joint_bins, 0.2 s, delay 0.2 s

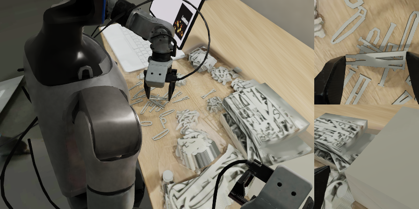R joints 8 -25 -55 -33 19 51 67, 231 -282 171, 88 37 -31, 37 -93 -6, 82. L joints -68 67 -80 -11 -9 3 -67, 217 113 35, -19 -25 -95, -78 63 -1, 50. Camera -63 -392 622, 33 60 -73, 88 -48 0

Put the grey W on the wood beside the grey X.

128 128 128 128 128 128 128 255 128 128 128 127 128 129 128 134
